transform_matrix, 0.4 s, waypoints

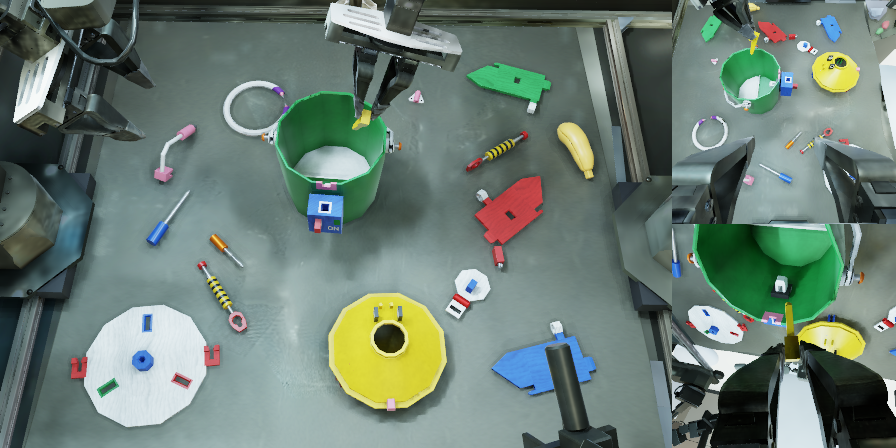R 82 -16 211, -35 29 -89, -5 -96 -29, 10. L 14 218 306, 0 -63 -77, -100 -1 0, 57. Camera -374 3 836, 44 2 -90, 3 -100 -1
right matrix: 0.936 -0.049 -0.348 0.082 0.056 -0.957 0.285 -0.016 -0.347 -0.286 -0.893 0.211; gripper: 0.010
left matrix: 0.006 -1.000 0.002 0.014 -0.773 -0.006 -0.634 0.218 0.634 0.002 -0.773 0.306; gripper: 0.057

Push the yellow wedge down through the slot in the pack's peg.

right matrix: 0.808 -0.096 -0.581 0.063 -0.020 -0.991 0.136 0.015 -0.589 -0.098 -0.802 0.208; gripper: 0.000
left matrix: 0.006 -1.000 0.002 0.014 -0.774 -0.006 -0.633 0.218 0.633 0.002 -0.774 0.306; gripper: 0.058
